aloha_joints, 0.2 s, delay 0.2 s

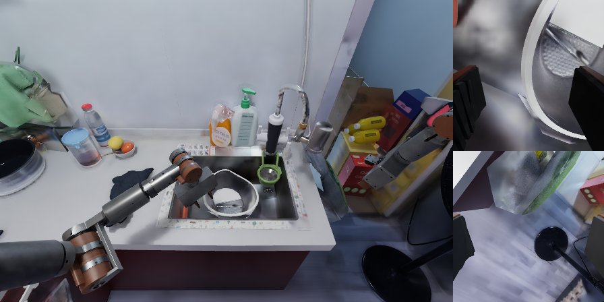R joints -71 47 102 -120 47 122 -14, 584 -458 360, 29 -1 -96, 60 -78 19, 72. L joints -119 -100 129 -72 -12 87 -88, 627 95 166, 12 -17 -98, 55 -81 21, 53. Torso joints 542. Base. Camera 151 -2 905, 71 1 -70, 0 -100 -1
[-2.073, -1.747, 2.252, -1.260, -0.215, 1.522, -1.534, 0.74, -1.239, 0.824, 1.779, -2.094, 0.825, 2.125, -0.252, 1.00, 0.542, 0.000, 0.000, 0.000]

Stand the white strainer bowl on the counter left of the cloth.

[-2.085, -1.741, 2.299, -1.143, -0.246, 1.401, -1.547, 0.73, -1.239, 0.824, 1.779, -2.094, 0.825, 2.125, -0.252, 1.00, 0.542, 0.000, 0.000, 0.000]
